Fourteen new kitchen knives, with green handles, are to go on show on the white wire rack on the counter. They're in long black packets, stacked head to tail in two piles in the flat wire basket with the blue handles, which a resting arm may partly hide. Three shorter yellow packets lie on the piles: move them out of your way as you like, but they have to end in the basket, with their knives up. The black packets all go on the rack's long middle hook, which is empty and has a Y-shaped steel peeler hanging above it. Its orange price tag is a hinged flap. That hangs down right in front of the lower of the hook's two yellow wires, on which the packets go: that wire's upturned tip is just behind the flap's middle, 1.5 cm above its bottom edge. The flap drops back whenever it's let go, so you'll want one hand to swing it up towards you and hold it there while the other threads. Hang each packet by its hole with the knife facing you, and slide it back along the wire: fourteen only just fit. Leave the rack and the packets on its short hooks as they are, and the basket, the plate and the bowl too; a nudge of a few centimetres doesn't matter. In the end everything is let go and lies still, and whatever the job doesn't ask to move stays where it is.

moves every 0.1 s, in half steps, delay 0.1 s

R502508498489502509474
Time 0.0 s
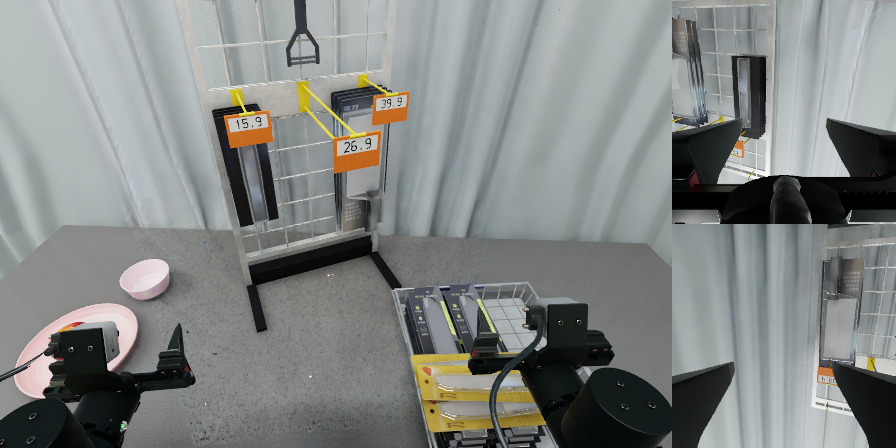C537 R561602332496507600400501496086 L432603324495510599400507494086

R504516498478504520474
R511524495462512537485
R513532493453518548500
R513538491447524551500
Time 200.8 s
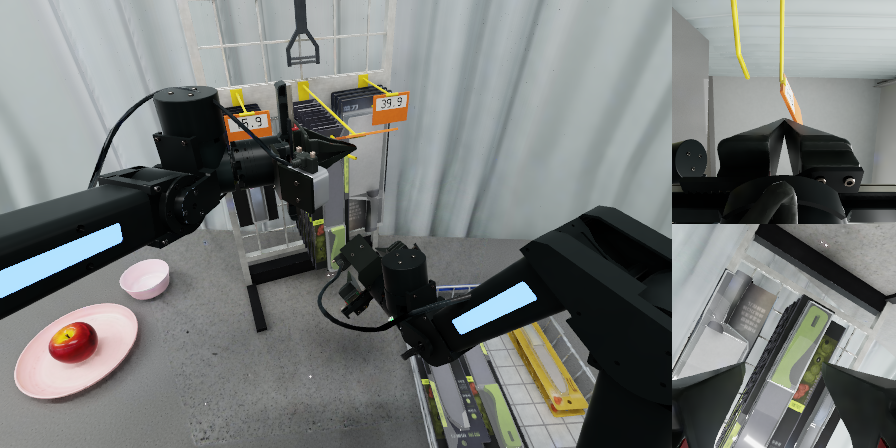C537 R512619373470535589429553454067 L505548354593502536500400504000

R549540492481462400500
R549540490477456401500
R549542490474448407500
R549540488470442411500
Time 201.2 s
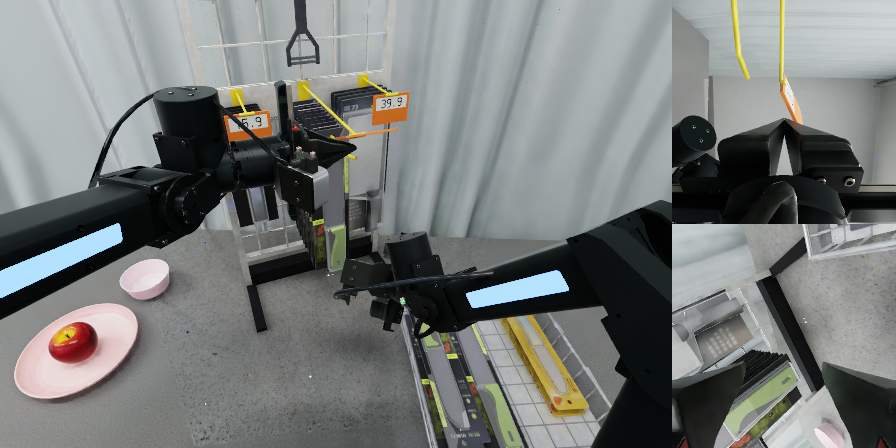C537 R521626372481562576484574435067 L505548354593502536500400504000

R551542489465436418500
R552546485463430422500
R552546483458424432500
R550544482455420438500
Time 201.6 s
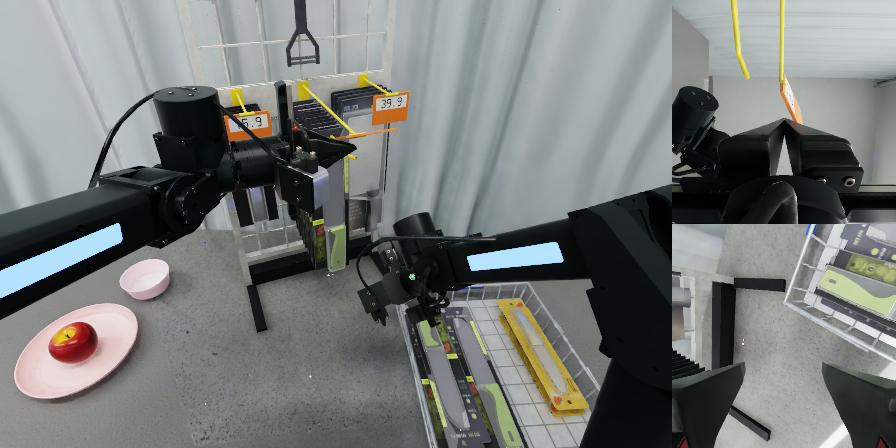C537 R531634370493584554546551427067 L505548354593502536500400504000

R552544481453414447500
R552546479448410455500
R554550479447406467500
R552552477444404477500
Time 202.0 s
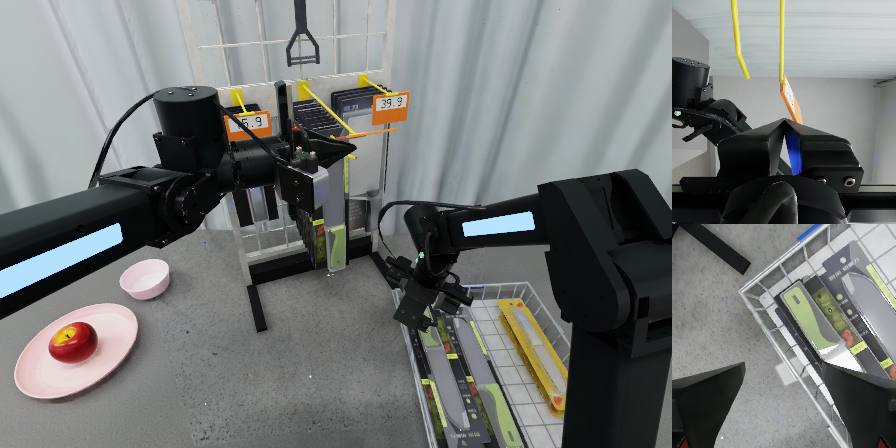C537 R541643369501597525588511454067 L505548354593502536500400504000

R547580474449414487500
R541606474454424494500
R522606480470452499500
R507592489486478501500
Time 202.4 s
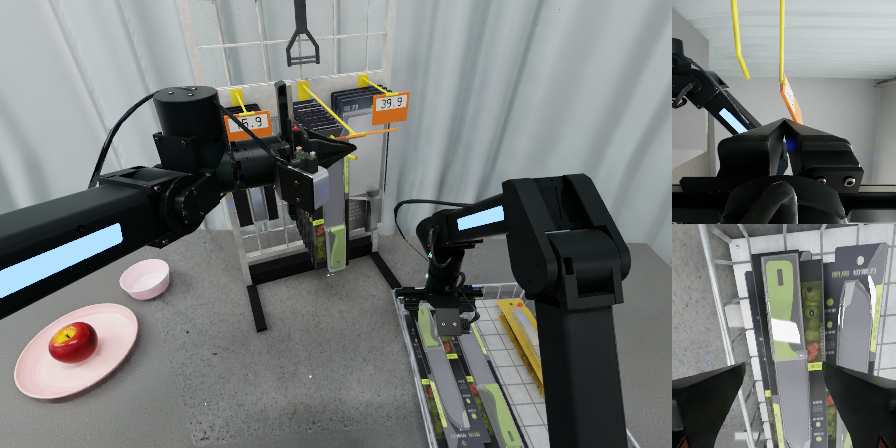C537 R550660366503600496600497500067 L505548354593502536500400504000

R498548498498494502500
R498518500
R500502496
R501500492
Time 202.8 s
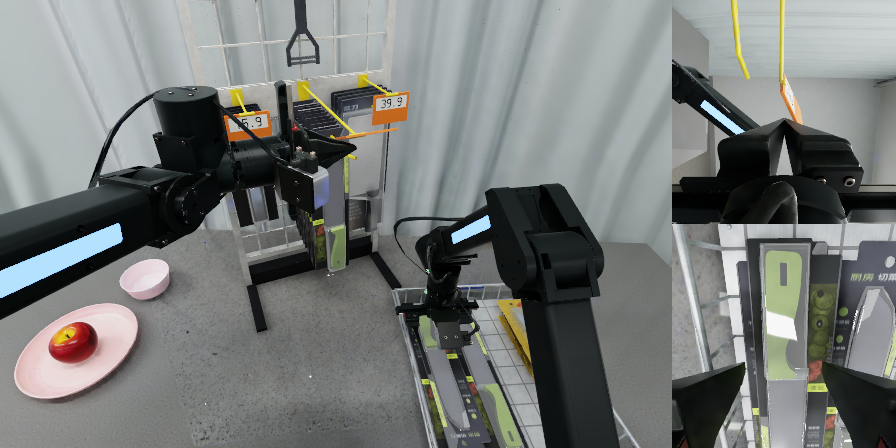C537 R550668366502600495600498506067 L505548354593502536500400504000

R501500492
R501500492
R501500492
R501500494
hold
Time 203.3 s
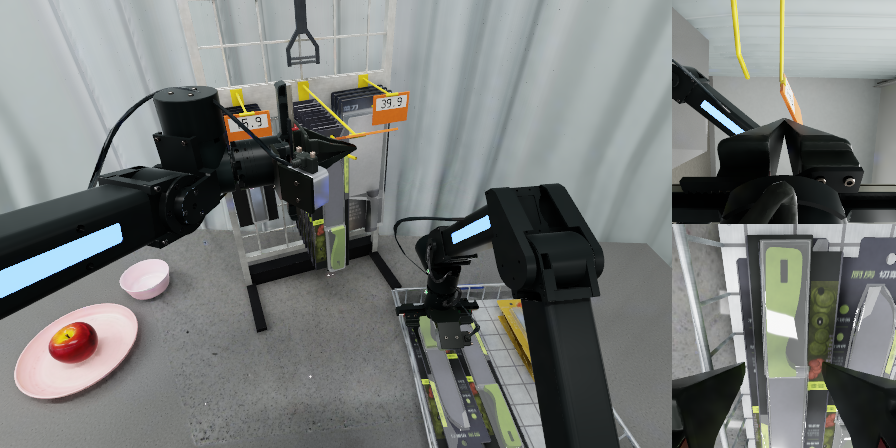C537 R550668365502600494600498506067 L505548354593502536500400504000

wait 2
R500506500
R500512500
R500510502
R500510504
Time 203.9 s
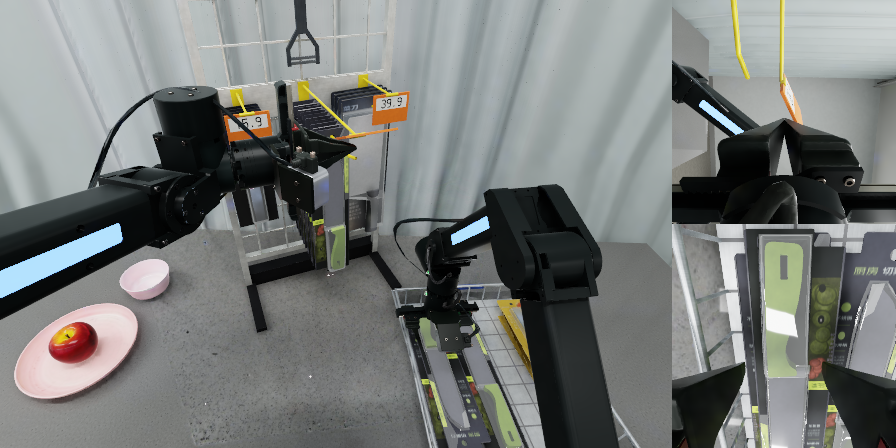C537 R550669364503600493600498506067 L505548354593502536500400504000

R500514504
R500510504
R500510504
R500514504
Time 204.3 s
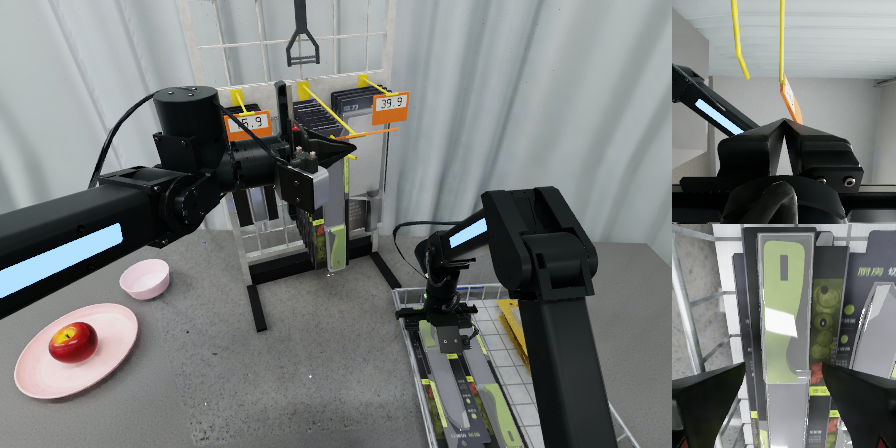C537 R550671364503600493600498506067 L505548354593502536500400504000

R500512504
R500504504
R500500504
hold
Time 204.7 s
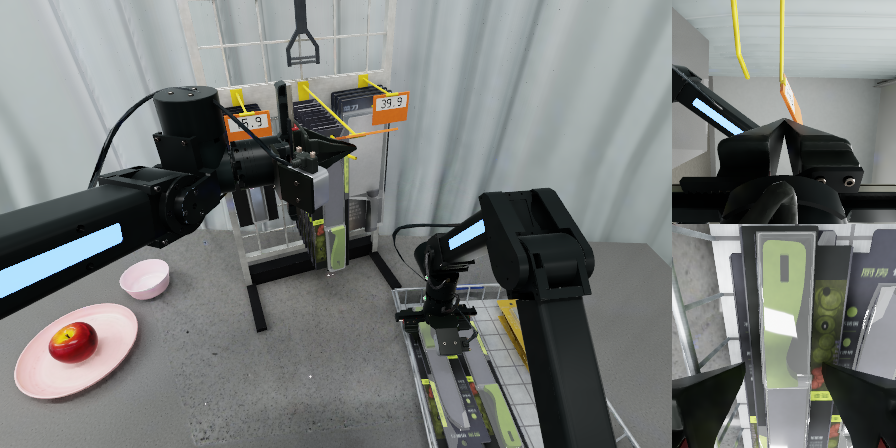C537 R550673365503600493600498506067 L505548354593502536500400504000

hold
hold
hold
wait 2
R500500502500500500460
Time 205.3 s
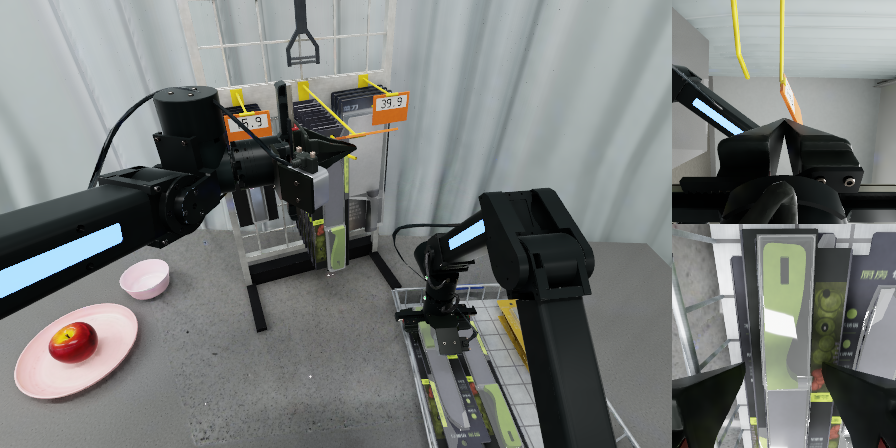C537 R550673365502600493600498506067 L505548354593502536500400504000

R500500500500500500460
R500500500500500500460
R500500500500500500460
R500500500500500500460
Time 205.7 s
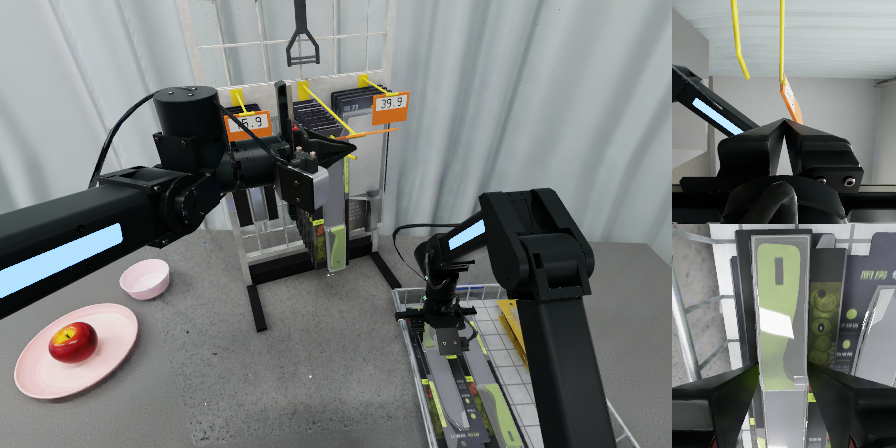C537 R550673365503600493600498506042 L505548354593502536500400504000

R500500500500500500460
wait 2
R500472500
R500446500
R498400498506510501490
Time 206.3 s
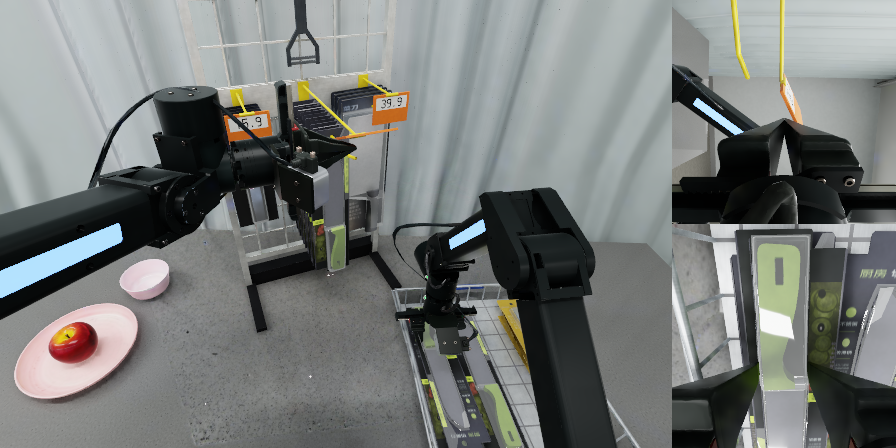C537 R550671365503600493600498506042 L505548354593502536500400504000

R496370498512522501490
R491386487522548506490
R488416477527570511490
R484442476530582519490
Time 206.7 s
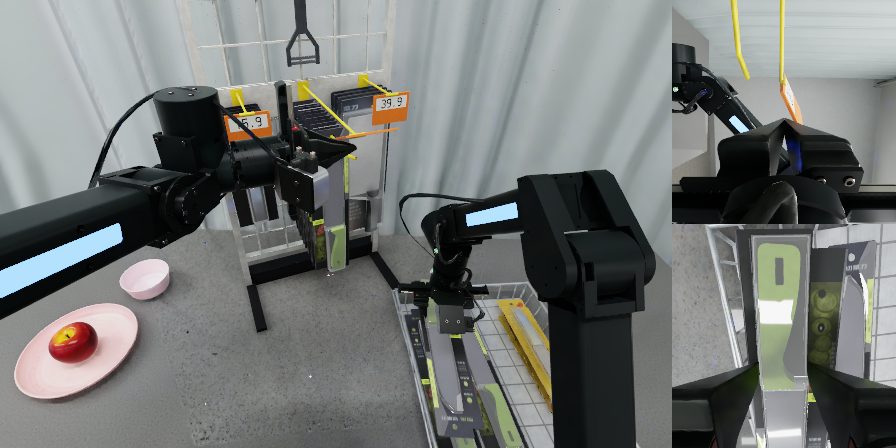C537 R549650364501600503599500488042 L505548354593502536500400504000

R483448488536584523490
R483452492535584529490
R482456494535584535490
R480458494534582543490
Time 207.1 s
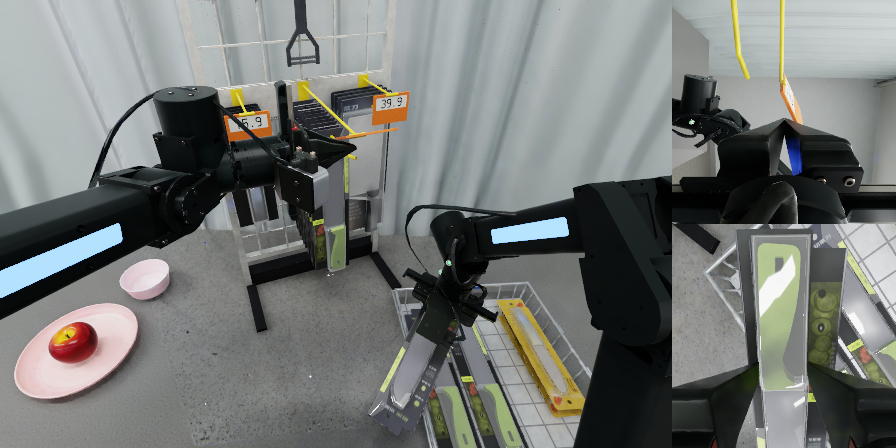C537 R547642359495597524580518443042 L505548354593502536500400504000

R478456496536578547490
R478454496533576553490
R478452498533574559490
R478452498530570565490
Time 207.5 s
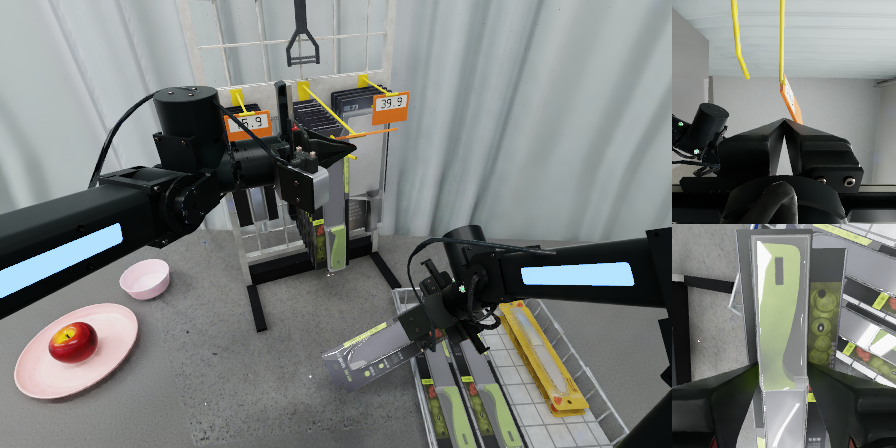C537 R544636355488588546537547420042 L505548354593502536500400504000

R478450498530566569490
R478446498529562573490
R478444498529558577490
R476442498527552581490
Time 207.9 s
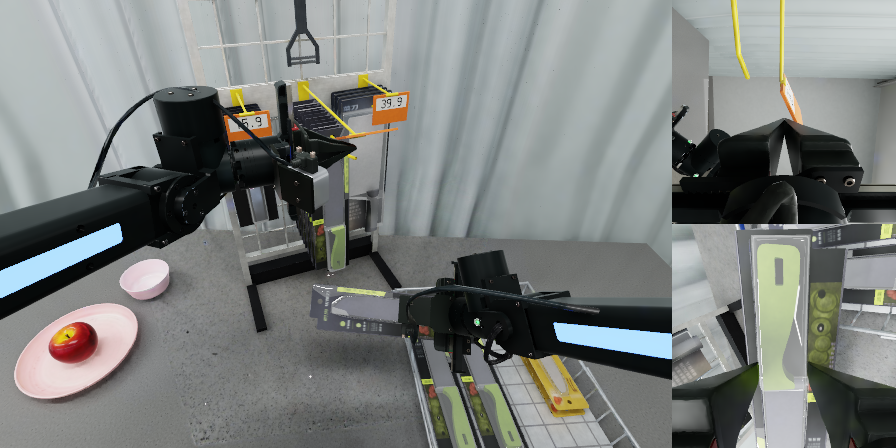C537 R542631351480574564482562423042 L505548354593502536500400504000

R476440498526550585490
R470436495524544589490
R470434495524540591490
R460430496522534592490
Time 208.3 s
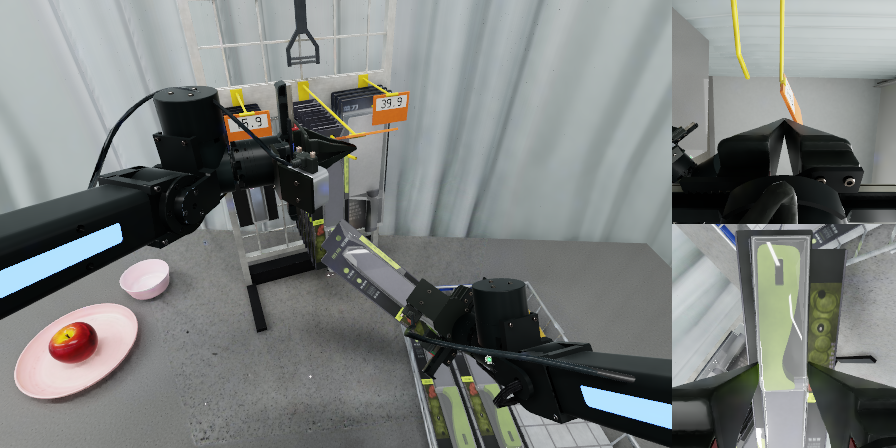C537 R538625348471554579434548443042 L505548354593502536500400504000

R454428496521532594490
R428426501519526580490
R405426505516520566490
R407434510514514543490
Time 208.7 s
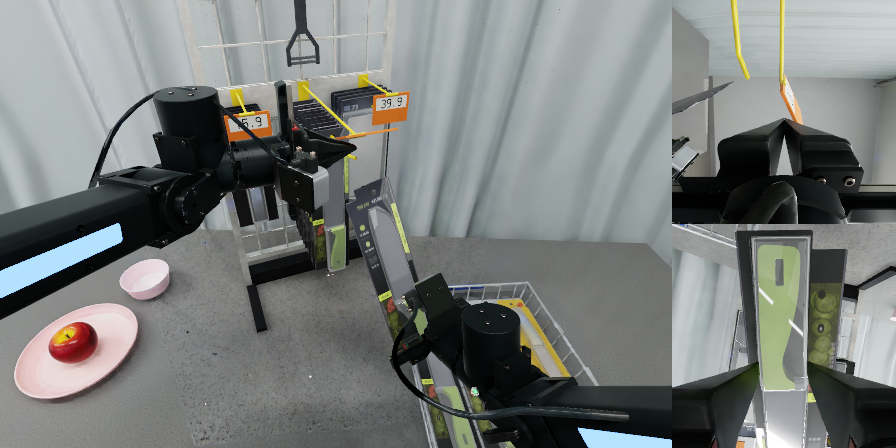C537 R526618345464534587411514457041 L505548354593502536500400504000

R419438513513512531490
R457454512512508519490
R487466511511506513490
R501470510509506509490
